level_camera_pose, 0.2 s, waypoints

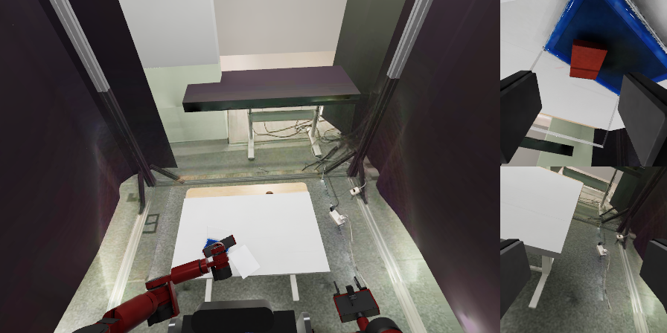R 383 1125 375, -2 37 93, 95 -28 13, 78. L -186 1142 575, -10 85 51, -91 13 -40, 53. Camera 1226, -2 71 70, 100 3 0
R596781344498537593595472513078 L453785394490585551409513460053

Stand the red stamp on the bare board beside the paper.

L453786394487585552404503471055
